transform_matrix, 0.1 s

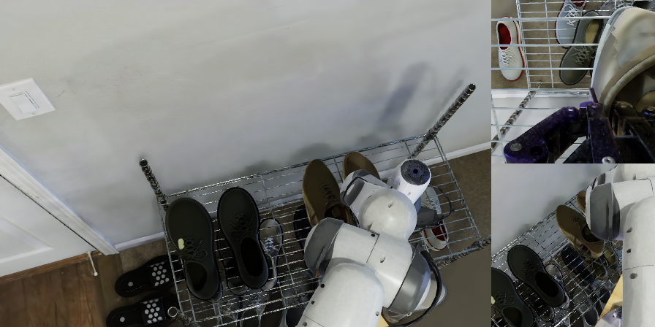R 260 -614 -225, -2 -9 -100, 34 94 -9, 8. Camera 132 -27 1256, 30 -19 -93, -54 -84 0
matrix: -0.940 0.340 -0.016 0.260 0.340 0.936 -0.092 -0.614 -0.016 -0.092 -0.996 -0.225; gripper: 0.008

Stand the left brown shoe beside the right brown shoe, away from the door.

matrix: -0.940 0.340 -0.018 0.262 0.340 0.936 -0.095 -0.614 -0.015 -0.096 -0.995 -0.224; gripper: 0.000
